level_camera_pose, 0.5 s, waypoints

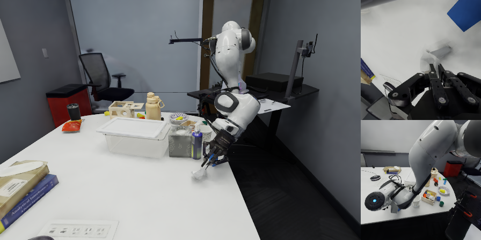R 105 490 649, -58 78 -23, 80 51 -31, 12. Camera 554, 0 40 92, 100 0 0
R526622412442578477580551469012

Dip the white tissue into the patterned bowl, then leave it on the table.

R526623413443579478581550469064
